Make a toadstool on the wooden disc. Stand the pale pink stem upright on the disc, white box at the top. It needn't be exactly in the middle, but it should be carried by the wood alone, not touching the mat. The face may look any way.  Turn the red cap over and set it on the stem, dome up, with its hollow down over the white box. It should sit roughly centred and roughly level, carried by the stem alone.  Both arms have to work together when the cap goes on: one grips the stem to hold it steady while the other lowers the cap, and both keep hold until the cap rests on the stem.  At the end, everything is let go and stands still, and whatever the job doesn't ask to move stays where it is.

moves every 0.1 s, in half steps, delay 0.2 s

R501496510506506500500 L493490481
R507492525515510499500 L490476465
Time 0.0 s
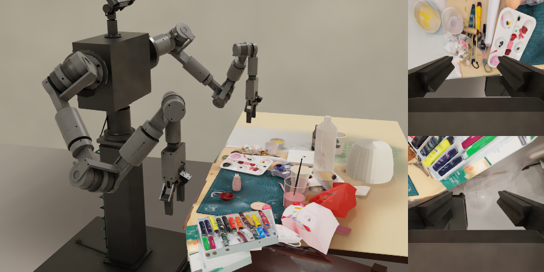C520 R479683580500600502467502406075e430649561 L555684802500600498469498405075e527652842

R507488538523514498500 L482466436497508497500e530474470
R506486549529520498500e487502494 L477460417494514494500e535468467
R508484559535526498500e477506493 L472462402488526491500
R508482565542528498500 L467464387483538489500
R508482571545530497500 L465472381480544486500e519480468
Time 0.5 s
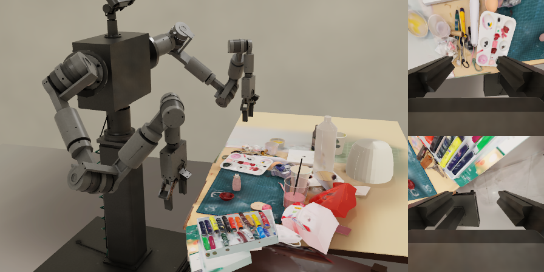C520 R479680588502598521454520413075e428650562 L550677787502600495461496408075e532648834

R507482574545530497500e457538523 L463480382480548484500e515480482
R506484576545530497500e445540524 L462490384479548482500
R505486575546532499500 L462494380478546485500
R507486574546532499500 L463504382480548484500
R505488575546530499500 L463510382480548484500
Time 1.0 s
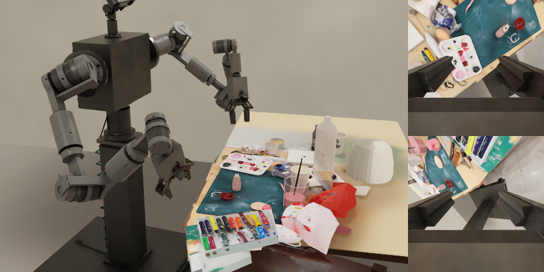C520 R480676607515581557433551445075e417659568 L538672754509596472424489436075e534647823

R507490574546532499500 L464520383480546484500
R509490575546532499500 L465526383478546485500
R509490575546532499500 L467540389481544488500
R510492577546532499500 L469550394483540489500e461534486
R514494569544530499500 L473564399487528492500e454538478
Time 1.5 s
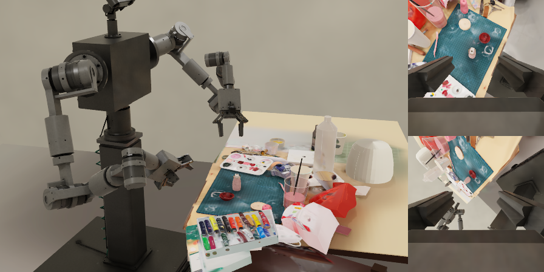C520 R482674626536551578425565492075e401673591 L527677721504587450402494482075e527653818

R517494566544530499500 L476576407492516494500
R517496555538526499500 L483580426497508497500
R518498545530520500500 L492582441
R516498533522514501500e464494555 L500568464
R514498523517510500500e466494531 L504552480
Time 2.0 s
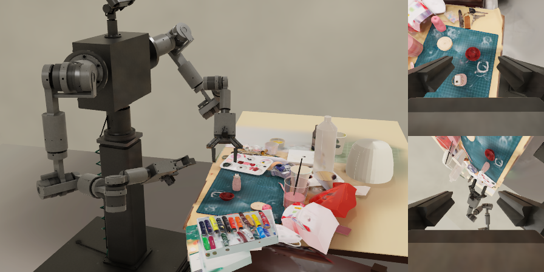C520 R486672642558520579429561536075e385678622 L520697696498582442400500503075e517661813

R508498512509506501500 L503524490
R502498506 L504506501
R503498501 L507500502
R503496501 L507500502
R503496501 L507500502
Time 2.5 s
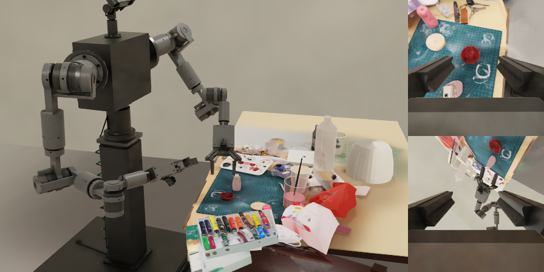C520 R488673646563513577432556546075e380677629 L519706692498582442400500503075e513663811

R503498501 L505500502
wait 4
L507514491
L516528484
L516544473
L515556463
L508554463
L503550467
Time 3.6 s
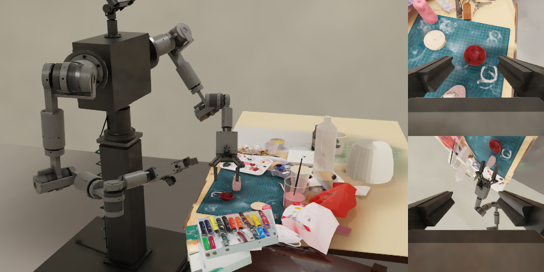C520 R488672646563513577432556546075e380677629 L522713687498582443400499502075e513663809

L499534473
L498524482
L500518487
L499512490
L500506494498502501495
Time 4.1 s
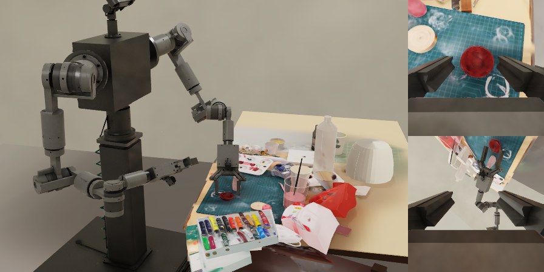C520 R488672646563513577432556546075e380677629 L523724680498582442400499502075e510663804

L499502498498502501495
L499500498500500500489
L500500500500500500489
L500500500500500500489
L500500500500500500489
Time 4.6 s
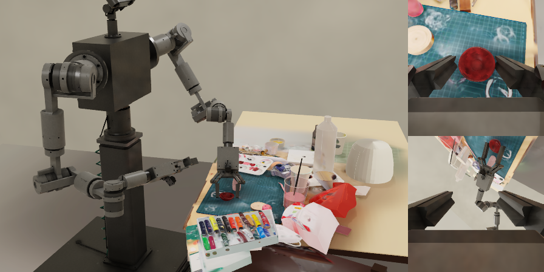C520 R488672646563513577432556546075e380677629 L523725679498581442400499503064e510663803

L500500500500500500489
L500500500500500500489
L500500500500500500495
R508500510 L500478500500500500495
R515502518 L500456500498498501495
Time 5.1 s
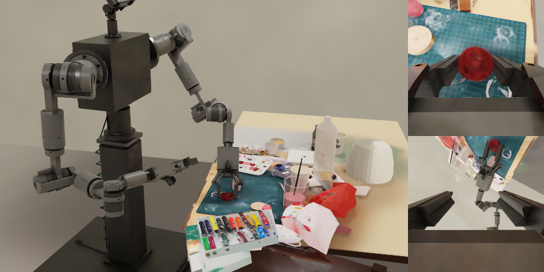C520 R488672646563513577432556546075e380677629 L523725679498581442400499503054e510664804

R524506527 L501438502481488511505
R532508537e497500499 L499428504466480523500
R542508549e497500499 L501434510456472532500
R550510557 L500444511451468536500
R554512564 L500444513449468535500
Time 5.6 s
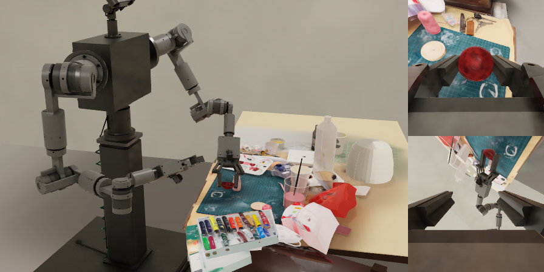C520 R494674653563513577432556547075e381677632 L523709679496569428401487493054e506667813

R559510571 L500446517449468537500
R557510567501500497500e515502501 L501442515447468537500
R553510562e511504488 L499444515449468537500
R543510551 L502446518454470533500
R537506540 L500448517461476528500
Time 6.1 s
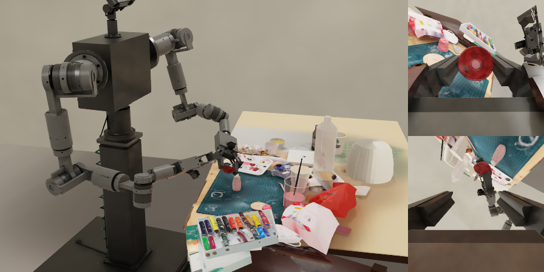C520 R509677671563512577432556547075e386677636 L524692682506526404417448481054e484676832

R526504533e509504484 L502454512475484519500
R519502523e502506470 L500460506488492513500
R508504512 L501478502495498504500
L502496499
L500502500e490502497
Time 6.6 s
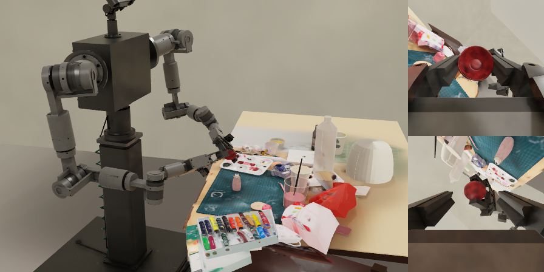C520 R517679680563512577432557547075e389678635 L525679685519503402431429485054e472678838

Le488502496
hold
hold
hold
hold
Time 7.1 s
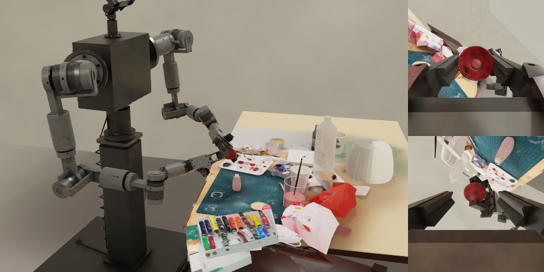C520 R517679680563512576432557547075e389678634 L525679685519502402431429485054e471678837

R511498513 Le487502494
R523496528 Le487502494
R533500539e522502490
R539504546e526504484
R528504539
R520502527
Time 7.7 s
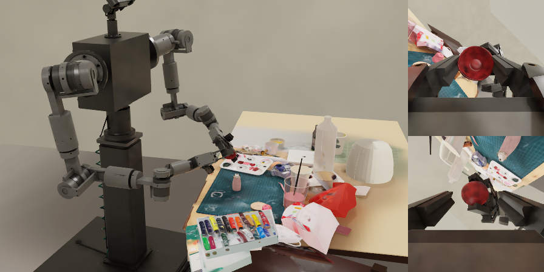C520 R522679686563512577432557547075e393678634 L525679685519502402431430485054e470678837

R515502518e512504481
R511502513e507504472
R505502507497498499495
R501500502498500501495
R500500500500500500489
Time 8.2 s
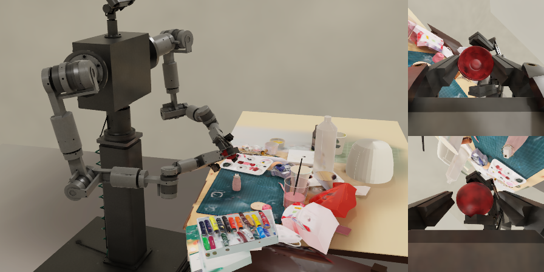C520 R527680692563513577432557547075e396679631 L525679685519502402431429485054e470678836

R500500500500500500489e500504475
R502500499500500500489e500504475
R499502498499500498489
R501498502500500500489
R501500502501500502489
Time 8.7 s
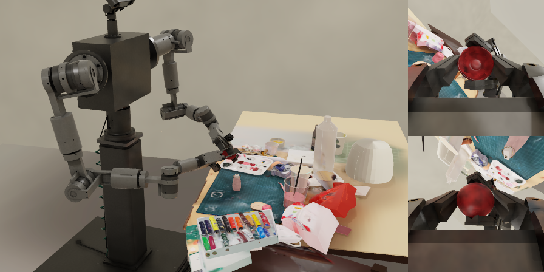C520 R527680692563513577432557546058e396679629 L525679685519502402431430485054e470678836

R500500500500500500495
R500500500500500500495
R500500500500500500495
R500500500500500500505
hold
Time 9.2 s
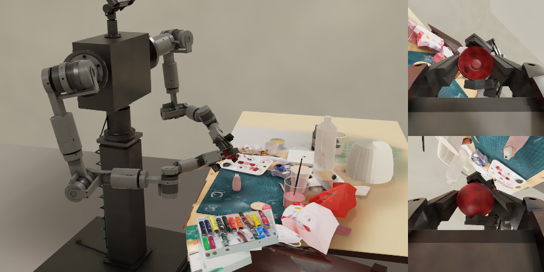C520 R527680692563513576432557546056e397679628 L525679685519502402431429485054e470678836

L501498502500500500521e492500496
L501498502500500500521e494500500
L499500503501500502516
Re499502479 L499500503500500500505
R497508484e497504467 L499500515
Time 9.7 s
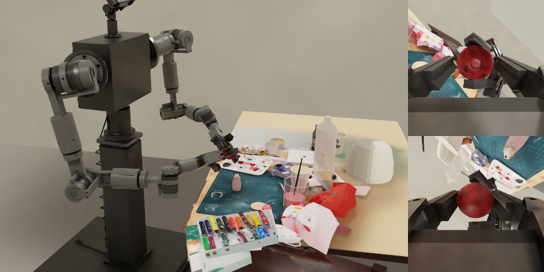C520 R527680692563513577432557546056e397679628 L525679685519502402431429485071e469678837

R493516467 L497500527
R494520458482492491500 L496502542
R496524453464482483500 L494504551502498499500
R497522456453476476500 L496510563507500491500
R499518462445474470500 L498516573512502481500e516476581
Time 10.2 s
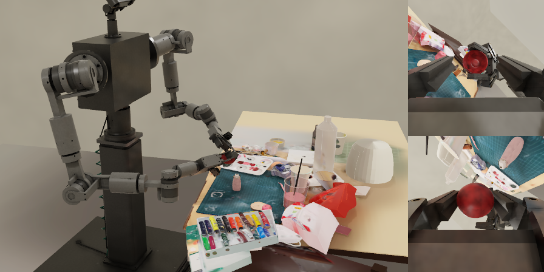C520 R526683685560517578433564538056e398679619 L523679691519503402431430485073e469677844

R501518468443474471500 L506526578519502470500e513472580
R501516468443472471500 L511536579524502460500
R503516467443472469500 L512548572525502457500
R506516468443474469500 L516554564526502459500
R504516469443472469500 L520562550524502460500
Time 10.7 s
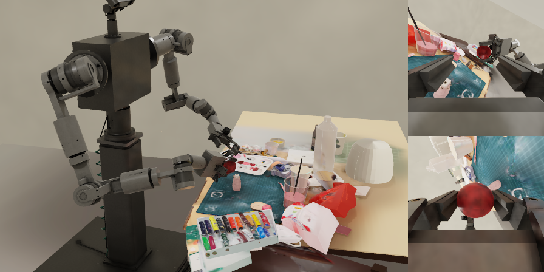C520 R526688676548543576451586482056e412675599 L525685711520512403415453477073e470671861

R504516469441472470500 L518570540523502458500
R507518470441474472500 L516572526522502465500
R510520469443472469500 L513572514518500473500
R509520471443472469500 L512560504509500484500
R507522472443474471500e532482489 L508550497504500494500e534496501
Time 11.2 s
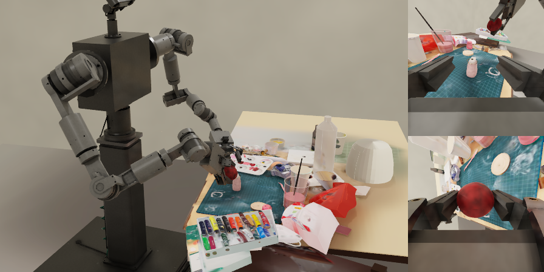C520 R527693668546568558487569429056e426668587 L529704721525526407404493472073e470667869

R510522473443472471500e527484493 L506538498
R509524478443472471500 L503526497
R512528479450476473500 L501514497
R512532481458480477500
R515534488471486485500
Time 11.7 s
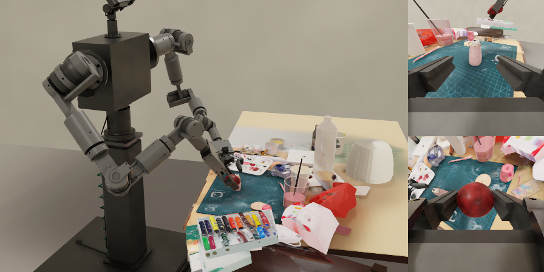C520 R530698661555578531523521405056e434663584 L530715721526528408404499472073e475667868

R516534497483490493500
R508522499492496496500
R501506502
R498504501
R497504499
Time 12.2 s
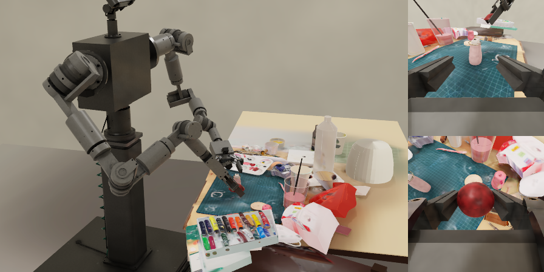C520 R534705658561577520533499406056e435662584 L530715721526528408404499472073e476667868

R497504499
R498504501
hold
hold
hold
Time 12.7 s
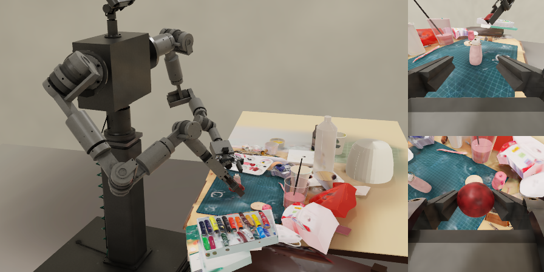C520 R534705658561577521534499406056e435662584 L530715721527528408404499472073e476667867

hold
L505512483
L510524467
L514528449497502499500e539514453
L517524435e545516442
L515518446499502498495
L513510459500500500495
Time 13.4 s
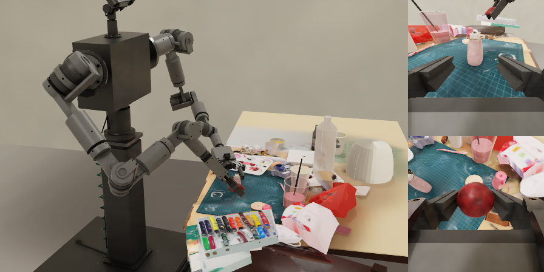C520 R534705658561577521534499406056e435662584 L532721713526527407404499473073e480669861

L507506472500500500489
L504504482500500500489
L503502490500500500489
L501500496500500500489
L502500499500500500489
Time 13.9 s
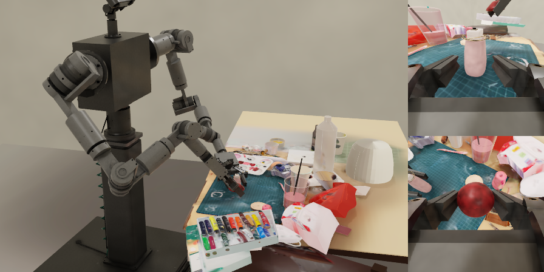C520 R534705658561577521534499406056e435662584 L535722704526526407404500473058e484672852

L500500500500500500489
L499500498500500500489
L500502500500500500489
L500500500500500500489
L500500500500500500489
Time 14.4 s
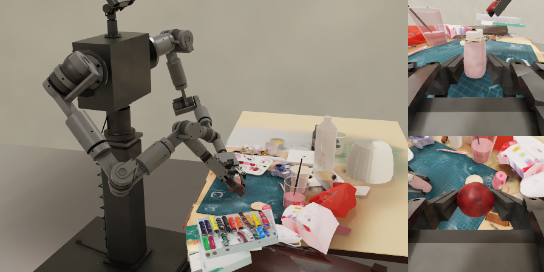C520 R534705658561577521534499406056e435662584 L535722704526526407404500473038e484672851

L500500500500500500495
L505484490500500500495
L512468479500500500495
L523468452500500500505
L534472429
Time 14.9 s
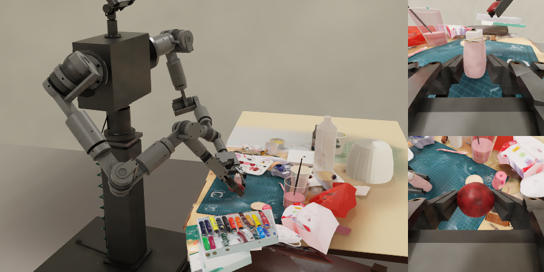C520 R534705658561577521534499406056e435662584 L536721703526527407404500473037e484673849

L546474408
L553480397
L554488394499500503500
L553498397
L541510418
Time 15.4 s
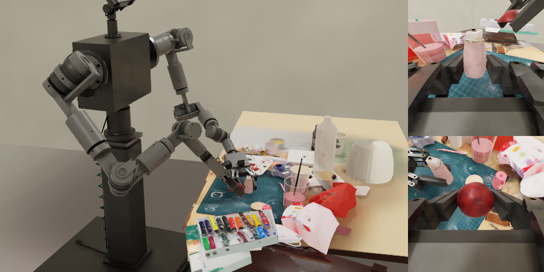C520 R534705658561577521534499406056e435662584 L546715681526527407404500473037e489675829

L535514435
L518516462
L510520486e528482477
L505516496
L498516501
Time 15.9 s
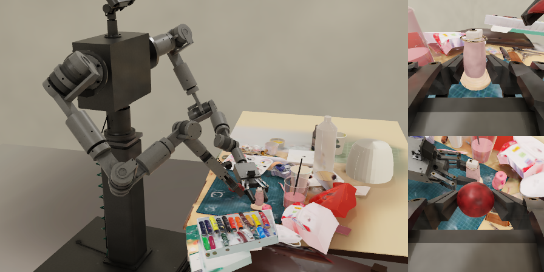C520 R534705658561577521534499406056e435662584 L554719664525527407404498473037e506667812

L500506500
hold
hold
hold
R517498507
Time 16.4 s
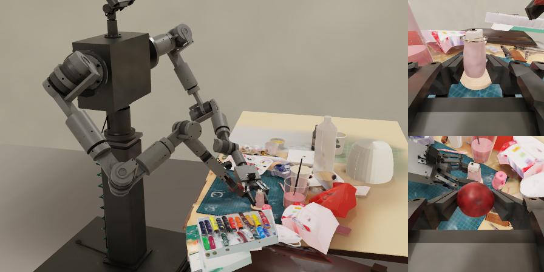C520 R534705658561577521534499406056e436662585 L555720663526526407404499473037e507666810

R537496515
R560496526
R577494532
R582502535
R583508539501498502500
R551526525
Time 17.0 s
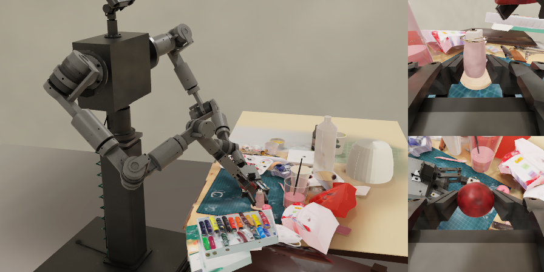C520 R548705663560577520533499406056e444660591 L555720663526526407404499473037e507666810

R518542510
R503534503
R500524500
R501510502
hold
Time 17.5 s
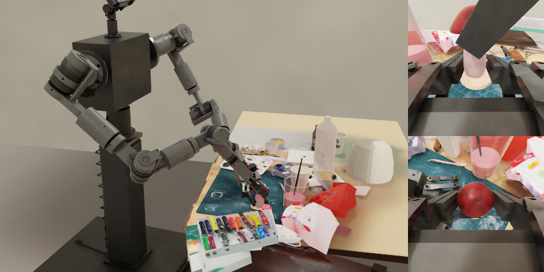C520 R557712668560577521534500406056e450658598 L555720663526526407404499473037e507666810

hold
hold
R500506500
R499512498
R500512500
R500510500
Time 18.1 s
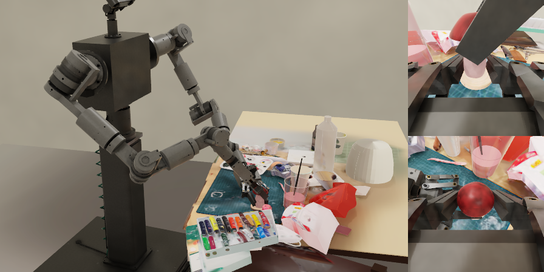C520 R557713668560577521534500406056e449658598 L555720663526526407404499473037e507666810

R500504500
hold
hold
hold
R500500500500500500514
R500500500500500500513
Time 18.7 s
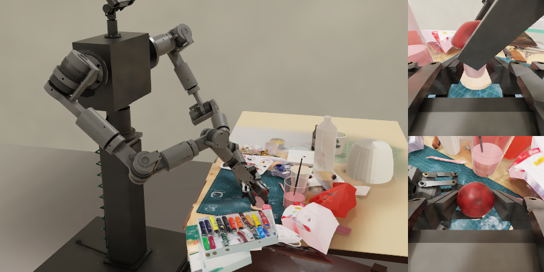C520 R557714668560577521534500406056e449659598 L555720663526526407404499473037e507666810

R500498500500500500511
R500494500
R493488498 L500500500500500500522
R488484496 L500500500500500500522
R480474492500500500506 L501498502500500500517
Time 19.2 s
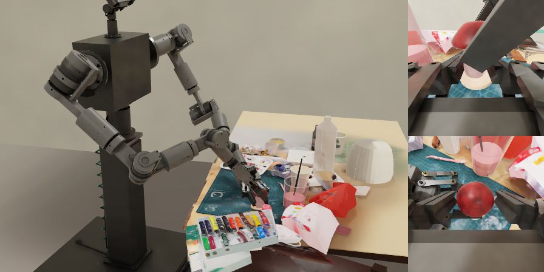C520 R557714668560577521534499406068e448659598 L555720663526526407404499473039e507666810

R475466490500500500506 L499498503
R468458488500500500505 L495494521
R461450486 L490488539
R460448482 L482478564
R459446485 L478472582
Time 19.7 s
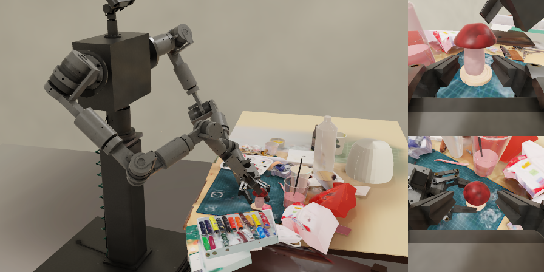C520 R550705666560577521535499406072e447659594 L554719666525526407404499473058e505668814

R466454487 L477468580
R473462488 L476468578
R478472491 L484474558
R483478495 L487480541
R492490496 L495492521
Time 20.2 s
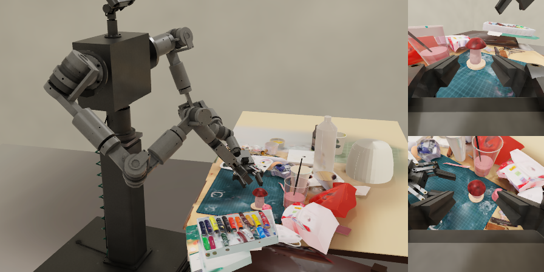C520 R541693662560577521535499406072e446657589 L549711686526526407404499473058e492674833

L500498506
hold
hold
hold
hold
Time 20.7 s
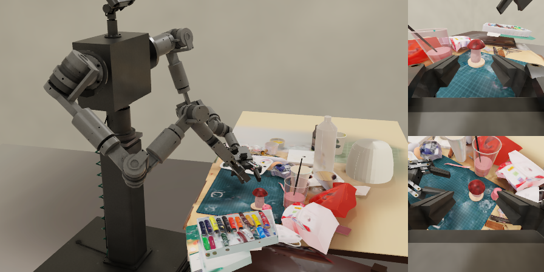C520 R539691662560577521535499406072e446657588 L548709689526526407404499473058e489674837

hold
hold
hold
hold
hold
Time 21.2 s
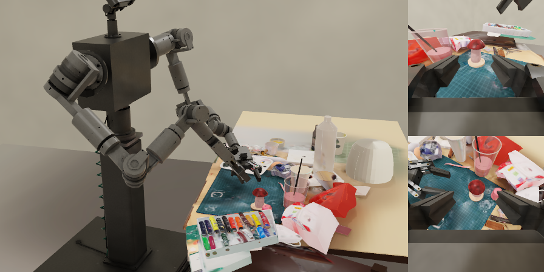C520 R539691662560577521535499406072e446657588 L548709689526526407404499473058e489674837

hold
hold
hold
hold
hold
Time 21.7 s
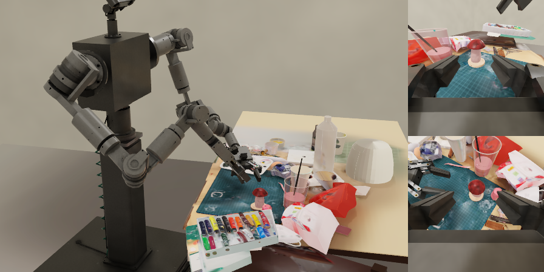C520 R539691662560577521535499406072e446657588 L548709689526526407404499473058e489674837

done
